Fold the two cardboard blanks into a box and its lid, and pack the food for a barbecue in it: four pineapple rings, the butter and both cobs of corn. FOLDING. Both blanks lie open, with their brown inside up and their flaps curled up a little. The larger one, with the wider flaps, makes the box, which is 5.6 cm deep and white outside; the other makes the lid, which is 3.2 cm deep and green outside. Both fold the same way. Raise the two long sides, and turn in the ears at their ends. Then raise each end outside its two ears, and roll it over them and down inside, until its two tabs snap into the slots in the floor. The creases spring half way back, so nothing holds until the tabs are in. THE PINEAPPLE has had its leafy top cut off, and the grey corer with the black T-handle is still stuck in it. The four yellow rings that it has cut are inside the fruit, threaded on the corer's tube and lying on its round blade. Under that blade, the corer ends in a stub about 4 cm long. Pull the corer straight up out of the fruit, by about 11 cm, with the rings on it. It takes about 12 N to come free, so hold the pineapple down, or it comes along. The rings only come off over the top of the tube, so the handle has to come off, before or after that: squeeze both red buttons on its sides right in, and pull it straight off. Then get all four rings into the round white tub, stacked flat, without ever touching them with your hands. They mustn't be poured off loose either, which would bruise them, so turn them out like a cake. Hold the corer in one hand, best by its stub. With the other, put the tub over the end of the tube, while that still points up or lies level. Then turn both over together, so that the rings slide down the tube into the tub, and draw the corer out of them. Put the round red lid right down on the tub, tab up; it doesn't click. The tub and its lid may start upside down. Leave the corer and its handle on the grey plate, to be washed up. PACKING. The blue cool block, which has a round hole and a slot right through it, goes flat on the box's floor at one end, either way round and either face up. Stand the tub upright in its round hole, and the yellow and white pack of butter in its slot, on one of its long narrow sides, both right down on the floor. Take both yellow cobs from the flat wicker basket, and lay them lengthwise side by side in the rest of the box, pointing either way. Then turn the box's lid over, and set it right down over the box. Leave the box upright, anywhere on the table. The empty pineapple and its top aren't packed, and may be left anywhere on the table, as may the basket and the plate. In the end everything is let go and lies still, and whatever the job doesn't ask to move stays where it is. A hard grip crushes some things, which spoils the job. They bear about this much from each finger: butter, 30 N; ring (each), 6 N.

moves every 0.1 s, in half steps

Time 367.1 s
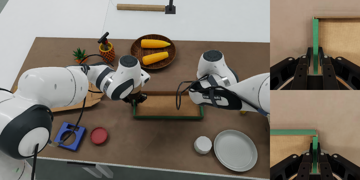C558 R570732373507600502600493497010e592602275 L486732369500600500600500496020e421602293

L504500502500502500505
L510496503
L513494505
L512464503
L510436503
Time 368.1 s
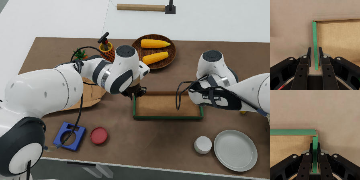C558 R570732373507600502600493498010e592602275 L485717370501600501600499490018e420598283

L448440483498516502500
R491492487 L441442478498518504490
R477484474 L435444472498524504490
R466474461 L425440471498528504491
R466472463 L433450475498522502500
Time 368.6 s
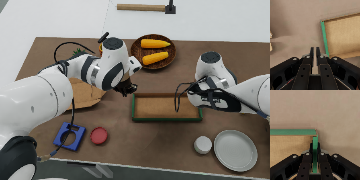C558 R567732370507600502600493499010e592601274 L475706369501600501597500476008e420595271

R461474456 L427450475498524502492
R457476452 L421452472498528502492
R452480445 L413448473498532502493
R459482456 L429458475498524502500
R459482454 L427462473500526502500
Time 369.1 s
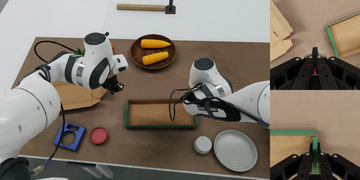C558 R560731361507600501600493499010e591599268 L461698367500600503591501459000e419593259

R457482450 L423468470498530502500
R454482446 L414468468498532502500
R451482437 L406472469498534500500
R453482432 L404478467498536500500
R457482434504504502490 L410484467498536500500
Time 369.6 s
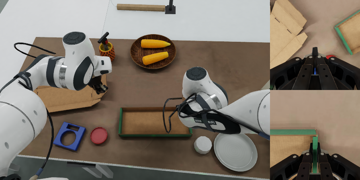C558 R552731349508600500600492499010e591597263 L445693365499600504580503440000e419593250

R461484432506504501490 L410494467498536500500
R463486429506504501491 L410502467498538500500e481504456
R465488433506504503491 L414506466498536500500e480504462
R473496454506502503490 L414516468498536502500
R481502476506502503490 L415524470498538504500
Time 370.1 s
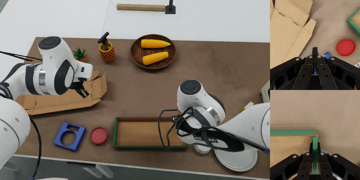C558 R546731336509600500600491498010e592595256 L429694361501600504564503423000e416594243

R487508493506502503490 L415530474500538504500
R490504503504502504490 L415538478501538506500
R490502505 L415544478503538506500
R491498507 L415550478503538506500
R489498509 L436538482500530504500
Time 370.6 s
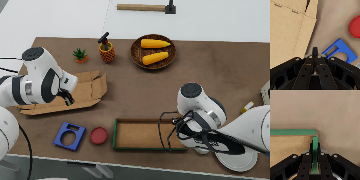C558 R546732335508600500600492498010e592595255 L413701357501600505544504410000e414594242

R489498509 L438542482501528506500
R489498509 L436548484501528506500
R491498509 L428556485501530506500
R493498509 L436550486500524504500
R497498508 L443548490498522504500
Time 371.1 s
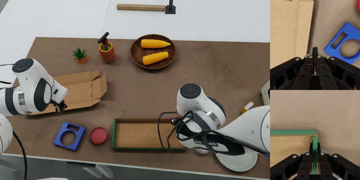C558 R545732335507600501600493498010e592595255 L402709355501600507529506405000e412594242

R499498506 L449544493499520506500
R501500506 L455540494499518506500
R500500504 L459536494496516504500
L463532496496514504500
L468526497496512504500
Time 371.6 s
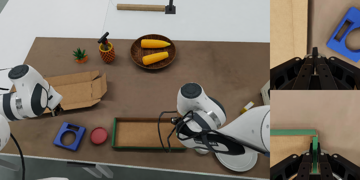C558 R545732336507600502600493497010e592595255 L397714354501600507520507402000e411593245

L472524497496510504500
L474522497498508504500
L474520497498508504500
L473520495498508504500
L478518496496508504500
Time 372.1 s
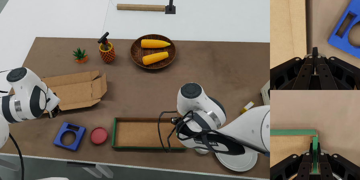C558 R545732336507600502600493497010e592595255 L393717353501600508515508401000e410593247

L481514496496506504500
L486510497496504504500
L488508499
L488508499
L488508499
